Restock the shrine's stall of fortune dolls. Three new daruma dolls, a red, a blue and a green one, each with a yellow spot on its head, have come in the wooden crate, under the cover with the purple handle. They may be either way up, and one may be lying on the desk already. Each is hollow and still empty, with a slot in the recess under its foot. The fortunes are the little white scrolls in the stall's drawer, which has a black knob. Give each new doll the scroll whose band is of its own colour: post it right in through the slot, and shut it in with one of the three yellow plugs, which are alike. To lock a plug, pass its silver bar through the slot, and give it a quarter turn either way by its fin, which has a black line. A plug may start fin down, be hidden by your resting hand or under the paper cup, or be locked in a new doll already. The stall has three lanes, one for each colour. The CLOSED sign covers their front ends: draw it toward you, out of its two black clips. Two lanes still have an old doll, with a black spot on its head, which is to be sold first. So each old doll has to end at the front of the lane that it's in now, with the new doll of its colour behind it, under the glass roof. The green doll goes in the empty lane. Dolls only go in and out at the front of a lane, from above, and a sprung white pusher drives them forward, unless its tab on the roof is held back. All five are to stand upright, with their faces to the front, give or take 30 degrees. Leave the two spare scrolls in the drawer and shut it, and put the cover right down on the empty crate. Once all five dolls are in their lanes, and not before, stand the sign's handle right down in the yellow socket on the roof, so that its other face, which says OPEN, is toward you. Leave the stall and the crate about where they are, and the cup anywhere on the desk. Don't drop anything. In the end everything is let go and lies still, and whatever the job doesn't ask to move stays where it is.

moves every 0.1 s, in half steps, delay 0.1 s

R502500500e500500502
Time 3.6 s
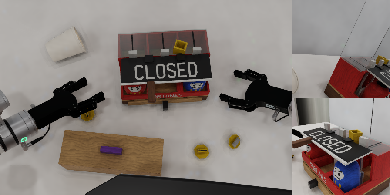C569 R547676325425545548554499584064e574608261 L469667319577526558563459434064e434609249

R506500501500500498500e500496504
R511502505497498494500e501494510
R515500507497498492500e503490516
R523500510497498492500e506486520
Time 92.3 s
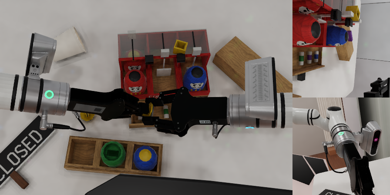C569 R498643297405529509515517597032e603601246 L499642298592539499539409510005e412598248

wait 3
R502500500500500500515
R502500500500500500515
R500502500500500500512
hold
hold
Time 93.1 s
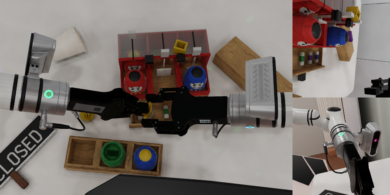C569 R498643298405529510515516597045e603600246 L499642298592540500539409510005e412598248

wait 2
R516496497
R530492495
R560488501500500496500 L504504500504502502496
R584486500499500494500 L506506497507502505496
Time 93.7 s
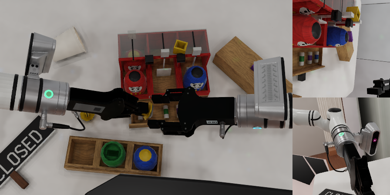C569 R505641297405530509514517598045e606598244 L499643298592540500540409509005e412597248

R611494506501500486500 L521530488530516521496
R625504507502500480500 L530552479552528537496
R633504510502502478500 L538560478560538545496
R633504508500502478500 L540560480564546546496
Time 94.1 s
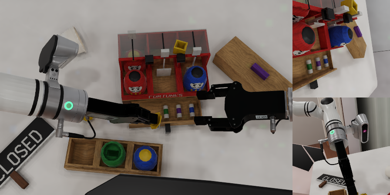C569 R529640298409540510516514598045e614589242 L505653294579561499559423474005e413596250

R623502509500500480500 L543560482560552547496
R613502510500500482500 L545558482556556547496
R579500507501500486500 L549556482551564548496
R549498506501500492500e511472507 L553554481545568548496
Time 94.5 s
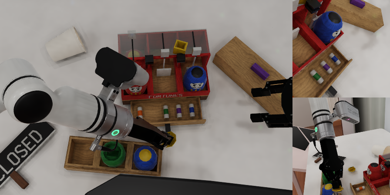C569 R551641300415551510519511598045e619581241 L512667289552585501558466426005e424592262

R524498502 L553556481536570547496
R508496503 L554556477530574547496
L542550480519552534496e631472532
L534542481508532519496e589482510
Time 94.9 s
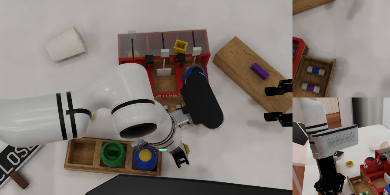C569 R554641300416553510518511598045e620579242 L520680285524597503523497403005e446588273

L514534495503514508496
L510530495
L502524496
L500516496
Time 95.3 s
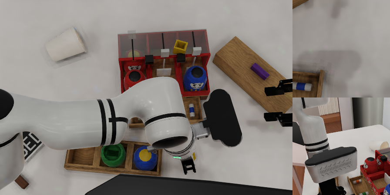C569 R554641300416553510518511598045e620579242 L522686284520598503518499402005e455587273

L500508498e507490505
Le505488508
L502496504
hold
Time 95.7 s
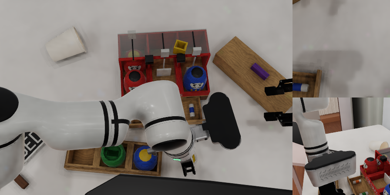C569 R554641300416553510518510598045e620579242 L522687284521598503517499401005e456587273

hold
hold
hold
L498500500500500502516
L500500500500500500516
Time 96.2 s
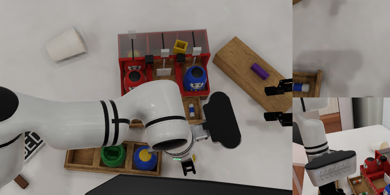C569 R554641300416553510518511598045e620579242 L522687284520598503517500401008e456587273

L500500498500502500512
hold
hold
hold
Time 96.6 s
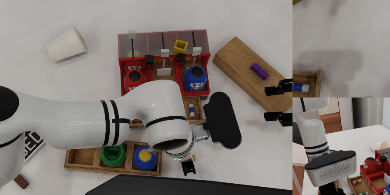C569 R554641300416553510518511598045e620578242 L522687284520598503517500401020e455586274

hold
L498490500
L494478501
R486498497503496490519 L472434507501498492500
R469496493508494481519 L451400512503498486500
R442492481515484463512 L418384530504498480500e355428515
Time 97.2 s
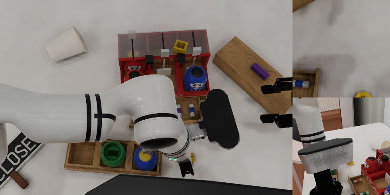C569 R549640300419557510517507598061e621574244 L518674283526596503515498401020e443580275

R421496473517478446500 L403378535504496476500e334420489
R410494478525470444500 L395390540504494474500
R410504484525466442500 L395412534504494474500
R405514491523460444500 L392444528502492474500
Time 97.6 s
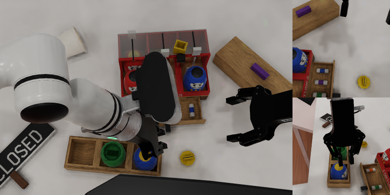C569 R533643291448585503503498600063e614562259 L501651288546589504513498401020e414569269

R393522494523454446500 L396464528502492474500
R384544480513452447500 L396494524498492474500
R377558473507450449500 L398514521495492472500
R392568466500460458500 L407532512494490474500
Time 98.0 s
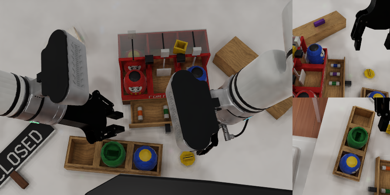C569 R514653290485599502472494596063e581560286 L481647294563578507512499401020e396570251

R408570462497470466500 L421542509494492474500
R447558469498484480500 L450532505494494480500
R470540475498492496500 L472522501495494488500
R489520493 L492508501499498494500
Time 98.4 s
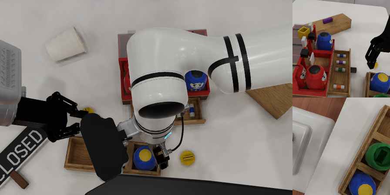C569 R501664284500600500459500591063e552565290 L469653296572569507514496401020e394578242

R496508498e492498499
hold
hold
hold
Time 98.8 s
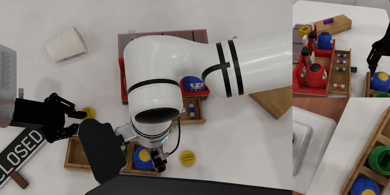C569 R501665284500600499458500591063e550566290 L468654296572569508515495401020e394579241

hold
R494508499502502500500
R489518495502504500500
R487532491
R487540493498502500500
